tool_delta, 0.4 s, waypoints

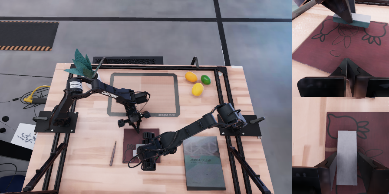R -11 961 145, -46 89 0, -1 0 100, 33. L -38 984 264, 29 56 -78, -94 3 -33, 0. Camera 1001, 0 90 43, 100 -1 0

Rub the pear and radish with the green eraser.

R528494523500505500467 L494502502500499499500
